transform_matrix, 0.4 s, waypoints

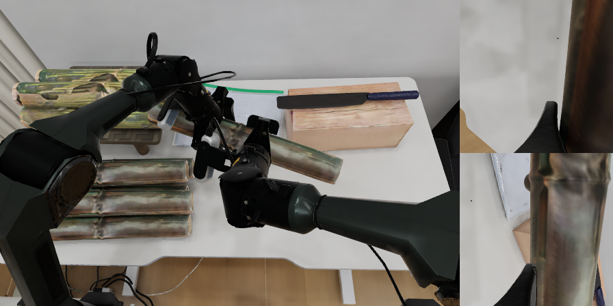R 314 -10 300, 72 -11 -69, 65 -23 72, 91. L 387 66 234, 6 -31 -95, 92 -35 18, 67. Camera 0 1 855, 47 7 -88, 3 -100 -6
right matrix: 0.233 0.654 0.720 0.314 0.968 -0.228 -0.106 -0.010 0.095 0.722 -0.686 0.300; gripper: 0.091
left matrix: 0.387 0.920 0.064 0.387 0.884 -0.351 -0.310 0.066 -0.262 0.177 -0.949 0.234; gripper: 0.067

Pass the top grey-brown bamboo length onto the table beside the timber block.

right matrix: 0.233 0.653 0.721 0.315 0.968 -0.229 -0.106 -0.010 0.096 0.722 -0.685 0.300; gripper: 0.092
left matrix: 0.383 0.917 0.108 0.398 0.883 -0.329 -0.335 0.062 -0.272 0.224 -0.936 0.252; gripper: 0.045
